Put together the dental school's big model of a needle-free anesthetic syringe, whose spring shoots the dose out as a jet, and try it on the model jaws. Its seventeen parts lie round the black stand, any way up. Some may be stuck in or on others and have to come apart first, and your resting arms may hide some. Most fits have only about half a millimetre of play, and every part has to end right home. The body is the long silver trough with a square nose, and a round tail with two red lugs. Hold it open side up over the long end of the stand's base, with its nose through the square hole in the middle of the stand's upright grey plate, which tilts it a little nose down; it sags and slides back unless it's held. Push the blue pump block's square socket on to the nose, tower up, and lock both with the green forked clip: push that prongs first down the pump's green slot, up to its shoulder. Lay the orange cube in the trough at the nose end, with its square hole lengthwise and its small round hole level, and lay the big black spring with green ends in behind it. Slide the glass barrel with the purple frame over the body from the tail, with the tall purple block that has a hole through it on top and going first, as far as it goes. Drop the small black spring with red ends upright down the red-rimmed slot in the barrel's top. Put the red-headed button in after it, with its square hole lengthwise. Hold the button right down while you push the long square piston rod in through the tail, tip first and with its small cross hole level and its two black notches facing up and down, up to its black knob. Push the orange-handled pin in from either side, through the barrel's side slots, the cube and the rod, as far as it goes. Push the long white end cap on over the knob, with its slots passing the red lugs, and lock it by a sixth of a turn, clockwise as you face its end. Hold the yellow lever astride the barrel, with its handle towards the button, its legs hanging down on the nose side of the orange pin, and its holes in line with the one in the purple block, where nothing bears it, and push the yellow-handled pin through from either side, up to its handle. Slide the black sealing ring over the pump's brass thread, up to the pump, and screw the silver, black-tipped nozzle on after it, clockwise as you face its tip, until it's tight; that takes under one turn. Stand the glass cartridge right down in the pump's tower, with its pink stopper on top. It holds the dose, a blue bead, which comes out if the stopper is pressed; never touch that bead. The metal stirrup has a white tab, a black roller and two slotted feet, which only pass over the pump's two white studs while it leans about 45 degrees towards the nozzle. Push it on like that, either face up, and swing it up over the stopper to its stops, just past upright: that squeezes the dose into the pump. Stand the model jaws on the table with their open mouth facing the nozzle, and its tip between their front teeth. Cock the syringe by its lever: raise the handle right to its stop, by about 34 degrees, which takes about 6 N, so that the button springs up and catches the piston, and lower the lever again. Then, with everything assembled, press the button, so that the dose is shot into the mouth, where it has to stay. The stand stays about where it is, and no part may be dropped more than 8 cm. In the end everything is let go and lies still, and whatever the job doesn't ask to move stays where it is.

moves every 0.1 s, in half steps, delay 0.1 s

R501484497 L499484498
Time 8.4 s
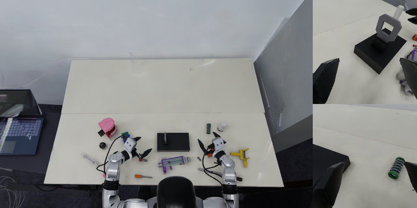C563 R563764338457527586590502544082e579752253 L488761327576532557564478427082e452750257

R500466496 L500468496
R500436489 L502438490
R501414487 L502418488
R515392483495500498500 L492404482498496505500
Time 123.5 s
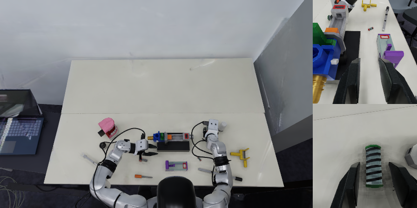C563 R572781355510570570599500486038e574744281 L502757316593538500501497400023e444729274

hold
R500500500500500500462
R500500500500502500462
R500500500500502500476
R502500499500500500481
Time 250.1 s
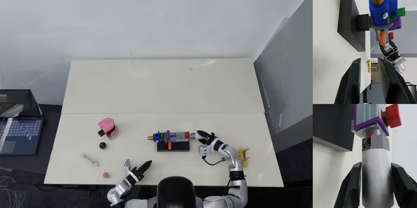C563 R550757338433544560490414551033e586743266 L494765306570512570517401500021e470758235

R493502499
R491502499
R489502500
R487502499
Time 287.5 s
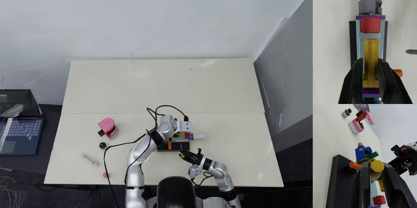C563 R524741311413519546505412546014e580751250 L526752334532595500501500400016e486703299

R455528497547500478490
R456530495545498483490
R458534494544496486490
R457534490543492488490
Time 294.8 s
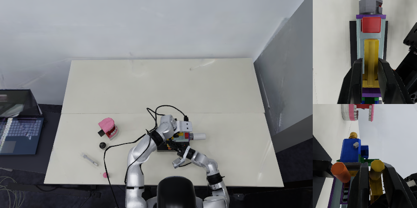C563 R511750326412507547492400500022e571754265 L526752334532595500501500400024e486703299

hold
hold
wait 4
R512496497 L498484501
R524496494 L497468499
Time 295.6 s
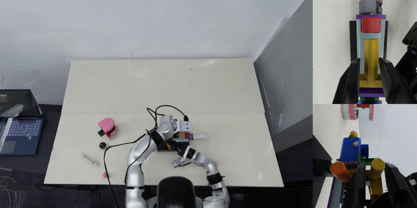C563 R512749326412507547491400499022e572754265 L526751334532595500501500400023e486702299

R536496493 L498452501
R540496492 L494444502
R536494493 L493430503502494506500
R528494495 L492422501505492511500
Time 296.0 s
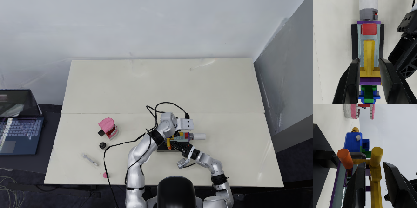C563 R518749325412508547490400499022e575753264 L526741334532595500501500400023e487697297

R516496497 L470430500520476522500
R510498498 L446442501534460529500
R506498500 L445474513540452513500
R504500500 L459500526540452492500
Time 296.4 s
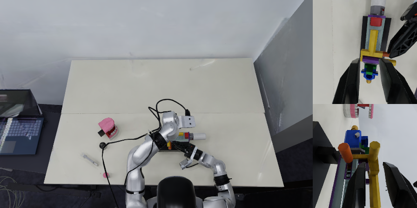C563 R519748324412507547491400499022e576752263 L521729335518596522517519403023e484691295

R504500500 L457512538539458475500
R504500500 L452510540541462469500
L420510542547460467500
L403512539551458466500
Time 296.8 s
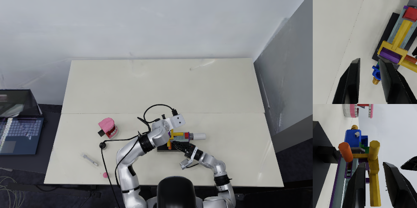C563 R520748324412507547491400499022e577752263 L510735342523585548546534418023e470701295

L381510522549458466500
L372500511547458467500e382574422
L367496493540458472500e390542399
L379498480533462471500
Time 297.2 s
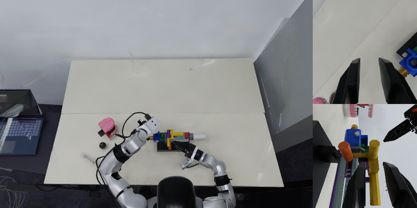C563 R520748324412507547492400499022e577752262 L483741345516567573574541446023e451717284

L388508465521464472500
L385494464518464471500
L386498457507466471500
L383500454500468470500
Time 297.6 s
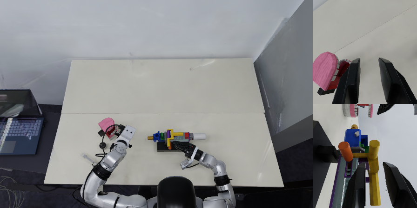C563 R520748324412507547492400499022e577752262 L459748335505563578590530469023e439717264

L399514460494476466500
L409514475493484464500e497496458
L424512495501492467500
L421538488494496481500
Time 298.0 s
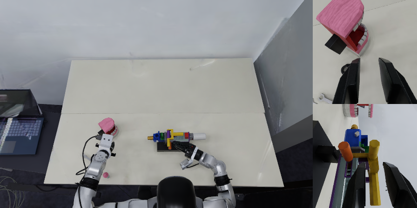C563 R520748324412507547492400499022e577752262 L441754328509567573598507481023e437712252

L434558478489500489500
L444560476491500493500
L456552477495502498500
L461546480
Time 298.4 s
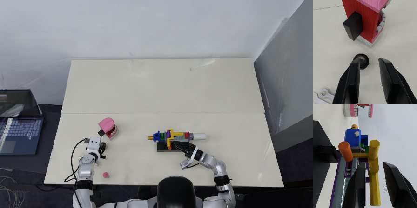C563 R520748324412507547492400499022e577752262 L432764325514570570598498482023e437717251

L475526487
L486512493
L494502496
L497502497
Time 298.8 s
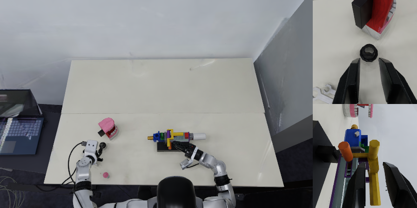C563 R520748324412507547492400499022e577752262 L429767323514570570598499481023e437719251

L498502496
L498500496
hold
hold
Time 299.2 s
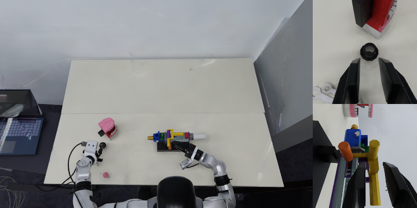C563 R520748324412507547492400499022e577752262 L429767323514570570598499481023e437719251

hold
hold
hold
hold
L499506503497500499528
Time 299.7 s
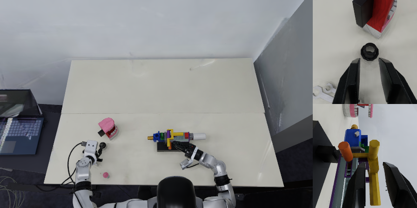C563 R520748324412507547492400499022e577752262 L429767323514570570598500481023e437719251

L500510506499500498528
L500516506497498499517
L501524502
L502520504
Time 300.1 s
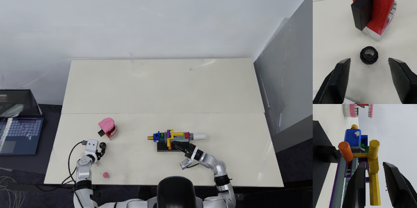C563 R520748324412507547492400499022e577752262 L430768325515570570598499480051e437721253

L500520504
L500524506
L501526508
L500524506
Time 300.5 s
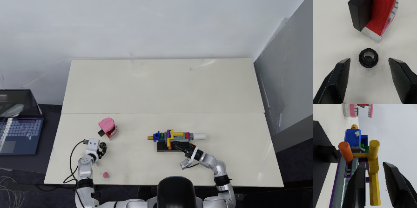C563 R520748324412507547492400499022e577752262 L430771327515570570598499481051e437723254

L500524504
L500522506
L502522506
L503518507
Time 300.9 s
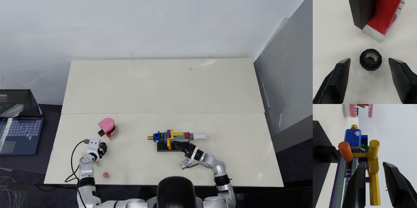C563 R520748324412507547492400499022e577752262 L429774328514570570598499482051e438726256

L503516507
L502510506
L503508501
L504504500
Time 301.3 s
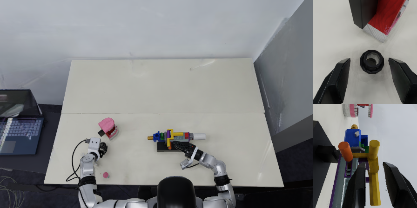C563 R520748324412507547492400499022e577752262 L429775329513571569598499482051e438727257

L504504500
L504504500
L504504500
L504502500
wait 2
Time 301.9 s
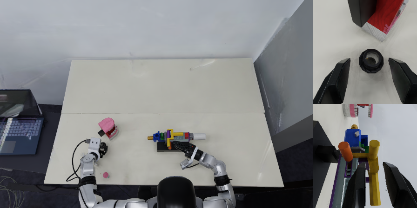C563 R520748324412507547492400499022e577752262 L430776329514571569598499482051e438727257

L503500501502500499460
L502500499500500500460
L500500500500500500462
L500500500500500500468
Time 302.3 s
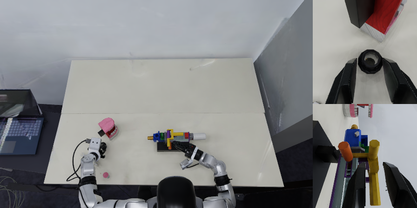C563 R520748324412507547492400499022e577752262 L430776329514571569598499481033e438727257

L497500499500498500468
L497500499500498500468
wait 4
L500484500
L500468500
L502456499
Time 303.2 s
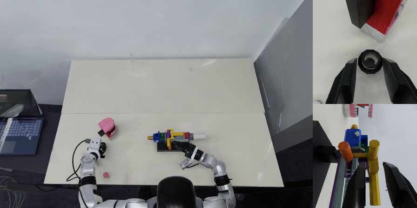C563 R520748324412507547492400499022e577752262 L430774329514571569598499481033e438726257

L503452501
L503468501
L501486502
L501496502
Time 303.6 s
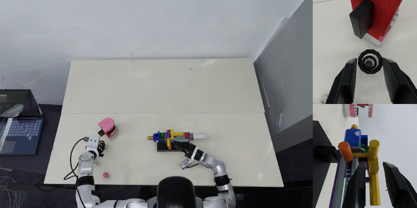C563 R520748324412507547492400499022e577752262 L430768329514571569598499481033e437722256

hold
hold
L499496503
L499496503
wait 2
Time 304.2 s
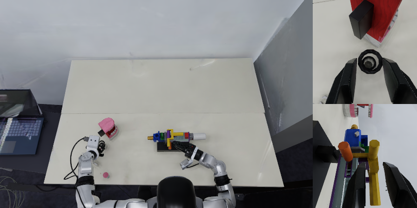C563 R520748324412507547492400499022e577752263 L430768329514571569598499481033e437722256

hold
R494476502 L523492499500500489490
R489452505 L547484498500502478490
R485426506 L585476495500502459490
R485414506500502504500 L604470493501504445490
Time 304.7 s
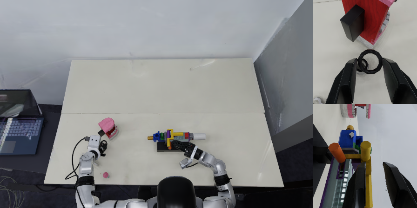C563 R518742325412507547491400499022e576751265 L437766328522569569597488481033e437722255

R482402510498502505500 L619466489501504426490
R480392515497502508500 L624462491500504413490
R473428529497502503500 L630460495498504408490
R467472540497500499500 L633456502497504410490
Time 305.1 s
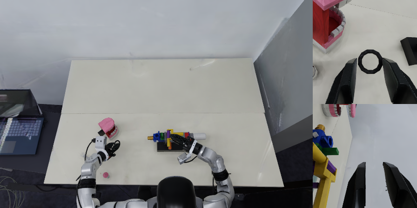C563 R515725327412504547494400498022e575749272 L457760327551552569581445480033e438727254

R471524538 L621466518501504410490
R478552531498502494500 L608476530507502408490e547600528
R484556518 L580502529506500411490e558602530
R488550512 L558516519504500418490
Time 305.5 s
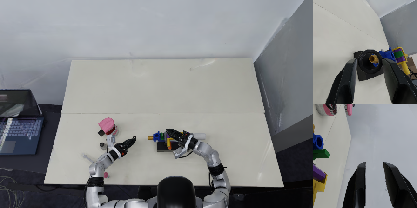C563 R510730333412505547494400500022e572749276 L477755332571513569538411477033e444739258

R492532508 L534526514503500436490
R495516504 L530530509504502444490
R496506502 L526532504504504453490
R496502502 L527536502501504456490
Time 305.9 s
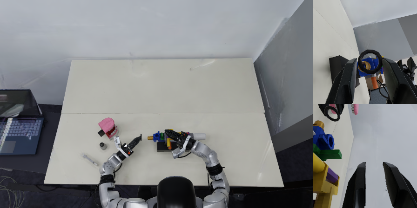C563 R510733333412506548493400499022e571750276 L482759335569484570503403474033e453749263

R496502502 L530526498499504472490
L537516495499504487490
L533502495500504496490
L524500496
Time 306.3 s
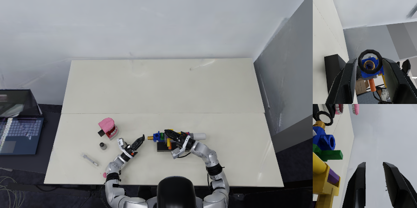C563 R509734333412507548492400499022e571750276 L485762335567477570493403475033e456751265

L516498497
L514498496
L514498496
L516498496
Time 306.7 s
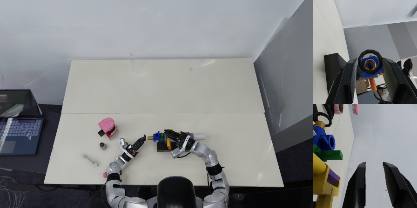C563 R509734333412507548492400499022e571750276 L486762335567476570492404475033e457752265

L512500497
L507500497
L504502498
hold
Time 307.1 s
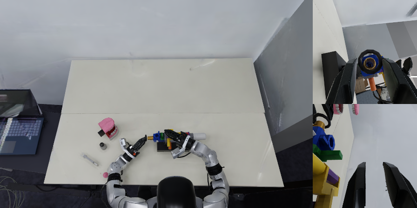C563 R509734333412507548492400499022e571750276 L487762335568476569491404475033e457752265

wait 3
L504498500
L508498499
L514498498
L515498500
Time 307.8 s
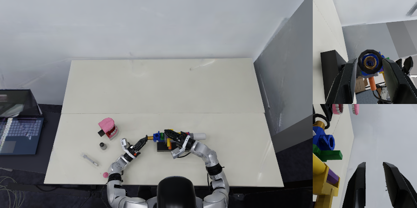C563 R509734333412507548492400499022e571750276 L488762334568476569491404475033e458752265

L512498502
L509498501
L511498500
L509498501
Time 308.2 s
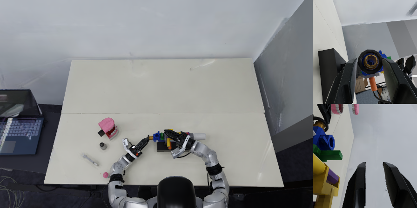C563 R509734333412507548492400499022e571750276 L491762334568476569491404475033e458753264

L503496501
hold
hold
hold
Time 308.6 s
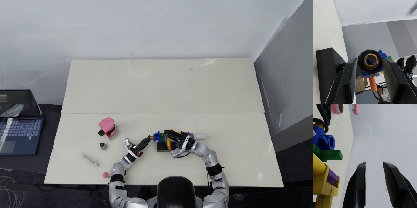C563 R509734333412507548492400499022e571750276 L491762335568476569491404475033e459753264

hold
L503500501
L504500500
L504500500
L506500500
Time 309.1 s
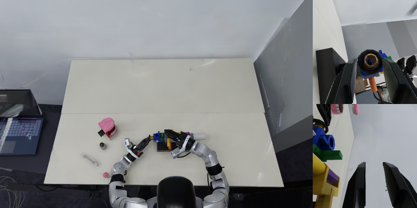C563 R509734333412507548492400499022e571750276 L492762335568476569491404475033e459754264

L506500500
L509500501
L509500501
L511500500
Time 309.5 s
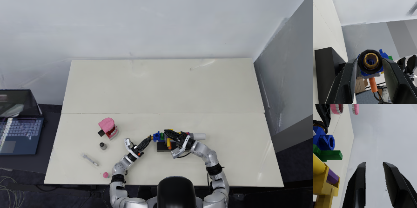C563 R509734333412507548492400499022e571750276 L493762335568476569491404475033e460754263

L509498501
L506498500
L506500500e511508495
L506500500e514508496
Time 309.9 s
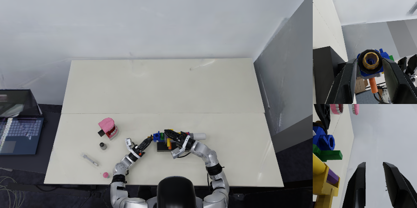C563 R509734333412507548492400499022e571750276 L494761335567475570491404475033e460755263

L508500499
L506500500
L510500498
L513500499
